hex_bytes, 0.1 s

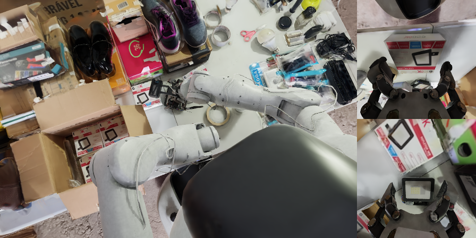R -42 1035 270, -49 87 11, 21 0 98, 112. L 70 1032 65, 0 100 0, -96 0 -29, 120. Camera 1069, 0 99 16, 100 0 0

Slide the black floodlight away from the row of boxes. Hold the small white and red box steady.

7EF80281B8008008001237F87FE8217F87F780E000
